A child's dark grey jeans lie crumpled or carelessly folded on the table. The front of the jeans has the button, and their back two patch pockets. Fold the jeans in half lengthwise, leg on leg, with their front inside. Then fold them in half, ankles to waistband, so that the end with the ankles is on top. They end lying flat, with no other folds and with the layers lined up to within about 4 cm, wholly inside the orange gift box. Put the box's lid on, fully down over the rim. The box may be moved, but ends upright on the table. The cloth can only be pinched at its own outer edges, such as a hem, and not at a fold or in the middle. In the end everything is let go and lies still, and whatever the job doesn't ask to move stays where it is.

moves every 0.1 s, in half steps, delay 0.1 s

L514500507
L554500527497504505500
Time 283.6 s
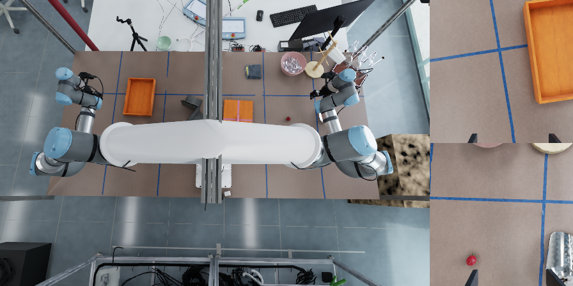C576 R668844413491600503599509504087 L290841412503600499598497482087

L617504555496506509500
L700506579494512516500
L787514589494516520500
L749512570494514516500
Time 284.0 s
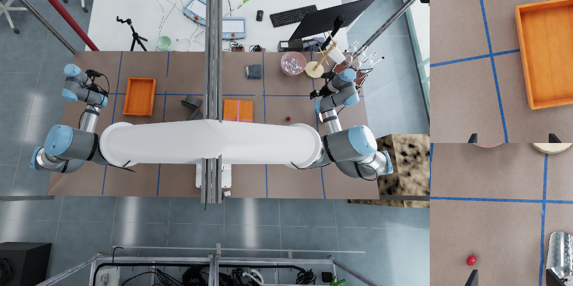C576 R668844413491600503599509504087 L306842419499600497598501479087

L812518555496516517500
L737514531498512511500
L808518511501514510500
L738514501501512506500
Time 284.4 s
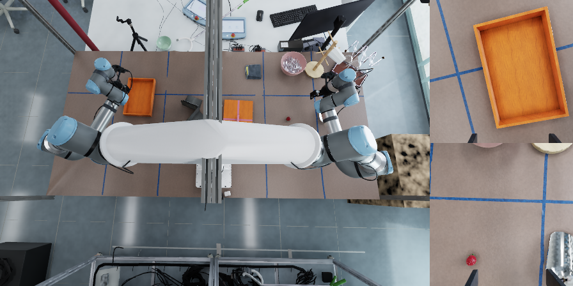C576 R668844413491600503599509504087 L339844425492600496596507473087

L816516471504514505500
L746512470502512504500
L815510432504514501500
L742506441503510499500
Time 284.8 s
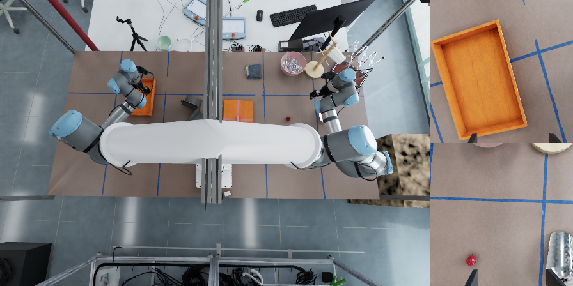C576 R668844413491600503599509504087 L372846423489599497594509468087

L799498399503510495500
L727496416503508495500
L768488376504508491500
L701488401503506492500
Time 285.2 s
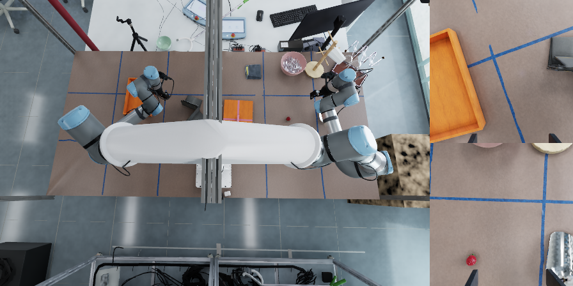C576 R668844413491600503599509504087 L401846414490600499593509464087

L727478370503506488500
L728470354502506487500
L679472379501504488500
L664470381499504487500
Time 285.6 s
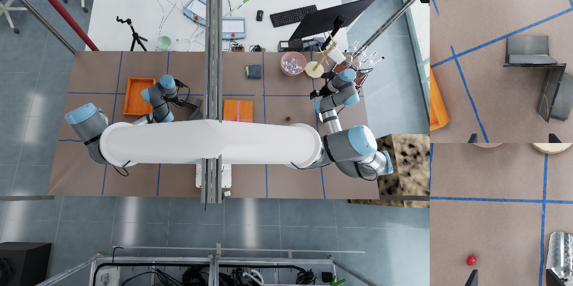C576 R668844413491600503599509504087 L428844400495600500592505462087

L621474405499502490500
L583480433498502492500
L553486456
L528492476
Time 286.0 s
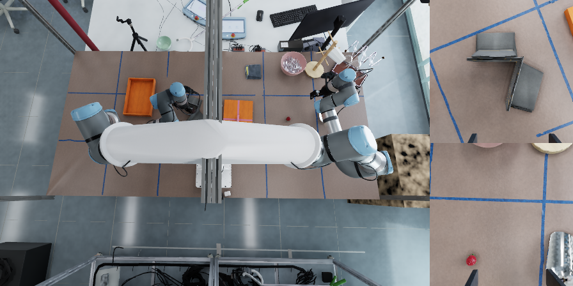C576 R668844413491600503599509504087 L444841387499600500592501461087

L515496488
L507498493
L505498496
hold
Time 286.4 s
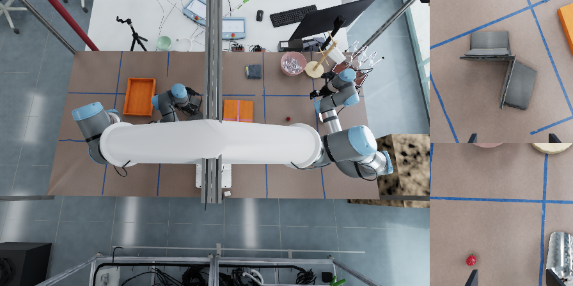C576 R668844413491600503599509504087 L446841386500600500592500461087

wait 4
L498502503
L499510509506500499500
L498520518508502498500
L497532529513504494500
